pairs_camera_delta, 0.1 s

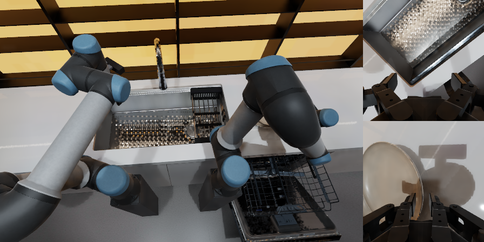R 582 6 1089, -7 7 100, 59 81 -2, 23. L -307 -100 870, -2 49 87, 81 52 -28, 85. Camera 1027, 0 -48 -87

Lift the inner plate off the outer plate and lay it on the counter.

R: position x=-1 y=+0 z=+3 rotation rx=+0.0 ry=-0.1 rz=-0.1 grip=+1
